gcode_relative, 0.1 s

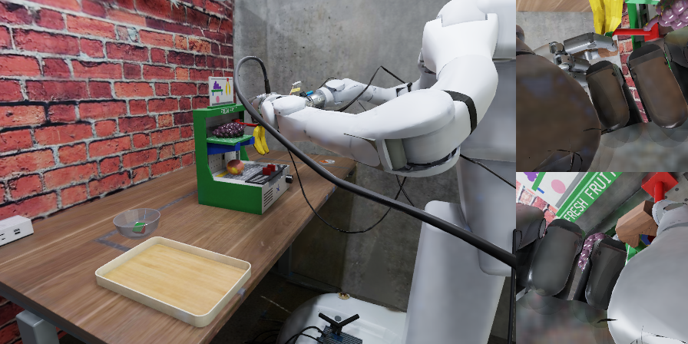R 569 -67 287, 99 7 -15, 8 -100 0, 36, tips -21 -134 248, -19 -180 249, -3 -137 150, 18 -140 143, 34 -152 127. L 458 53 291, 15 -70 -70, 86 -25 44, 76, tips -55 123 240, -56 212 239, -19 146 142, 0 150 131, 19 159 122. Camera 42 970 418, 45 -85 -28, -88 -47 0

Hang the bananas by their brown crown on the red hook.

T1 G91 G1 X9.5 Y0.4 Z-0.1 A0.0 B0.0 C0.0 S31.5
T2 G91 G1 X0.0 Y0.0 Z0.0 A0.0 B0.0 C0.0 S78.3
